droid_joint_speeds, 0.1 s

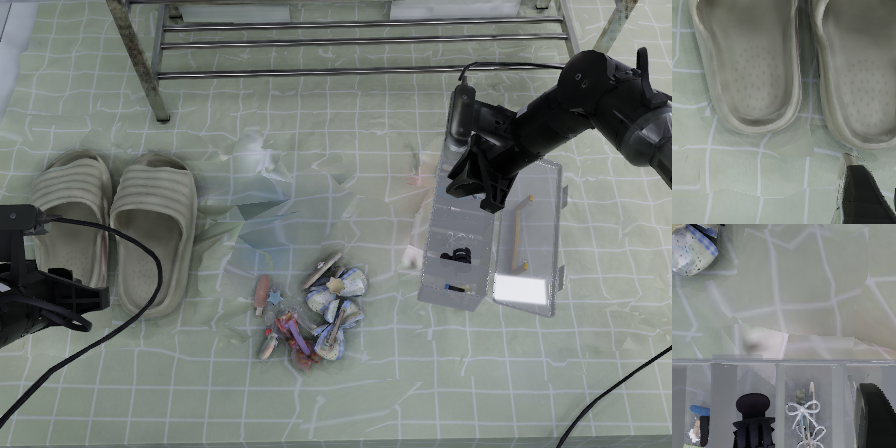R joints 12 114 -90 31 64 -78, 399 -110 106, 6 45 -89, 98 -20 -4, 13. L joints 21 56 -39 -16 48 24, 237 336 168, 50 0 -86, 2 -100 1, 20. Camera 9 49 761, 45 0 -89, -1 -100 0

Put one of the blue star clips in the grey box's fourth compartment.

[0.00, 0.09, 0.21, 0.10, -0.26, -0.18, 0.91, 0.00, 0.00, 0.00, 0.00, 0.00, 0.00, 0.81]
